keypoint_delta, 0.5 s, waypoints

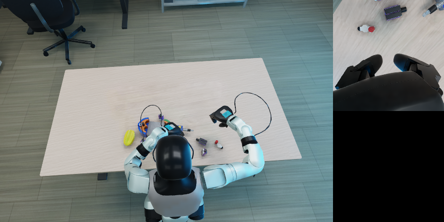R 254 931 424, -1 100 -1, -75 0 66, 19, tips -10 69 125, -9 95 123, -47 42 56. L 26 980 337, 14 91 -38, 88 6 47, 11, tips 9 70 124, 9 90 127, 46 40 54. Camera 1105, -2 88 47, 100 2 0

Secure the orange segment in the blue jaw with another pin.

R500500500505500496495500504t500501500i500500500m500500500 L469475513400516574429512574i500500500
